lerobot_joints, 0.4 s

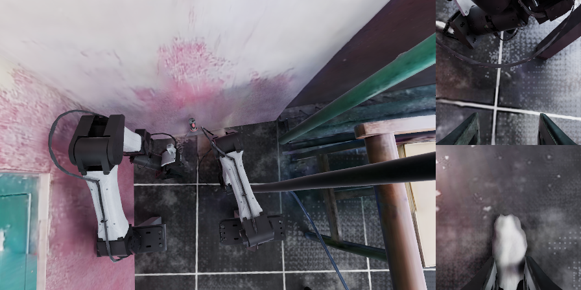R joints 13 193 57 79 21 29, 280 -185 14, 58 -22 -78, -37 -93 -1, 23. L joints -3 149 58 -23 52 89, 218 48 205, -29 -77 -56, -90 3 43, 47. Camera 160 -66 1132, 16 -5 -99, -8 -100 3
{"right_j1.pos": 13.4, "right_j2.pos": 192.6, "right_j3.pos": 57.1, "right_j4.pos": 78.9, "right_j5.pos": 20.7, "right_j6.pos": 28.7, "right_grip.pos": 23, "left_j1.pos": -2.7, "left_j2.pos": 149.5, "left_j3.pos": 57.5, "left_j4.pos": -23.0, "left_j5.pos": 52.0, "left_j6.pos": 89.4, "left_grip.pos": 48}

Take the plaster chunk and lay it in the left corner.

{"right_j1.pos": 13.4, "right_j2.pos": 189.6, "right_j3.pos": 53.2, "right_j4.pos": 81.4, "right_j5.pos": 20.3, "right_j6.pos": 28.6, "right_grip.pos": 21, "left_j1.pos": -2.7, "left_j2.pos": 149.5, "left_j3.pos": 57.5, "left_j4.pos": -23.0, "left_j5.pos": 52.0, "left_j6.pos": 89.4, "left_grip.pos": 49}
